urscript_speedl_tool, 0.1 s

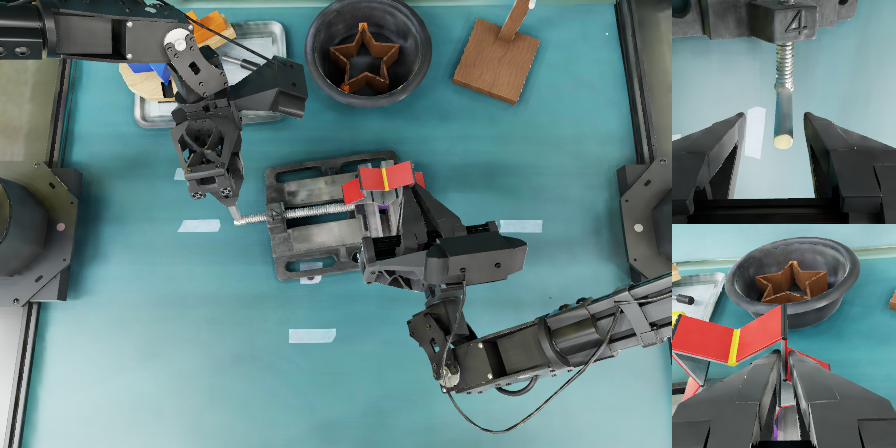R 74 541 165, -18 24 96, 98 14 15, 3. L -146 584 184, 7 91 -41, 15 -42 -90, 34. Camera 674, -2 97 23, 100 2 0

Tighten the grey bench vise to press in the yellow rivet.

speedl(in_tool([0.000, 0.000, 0.000, 0.00, 0.00, 0.00]), a=5) # right
rq_move(255) # right
speedl(in_tool([0.000, 0.000, 0.006, 0.00, 0.00, 0.00]), a=5) # left
rq_move(135) # left
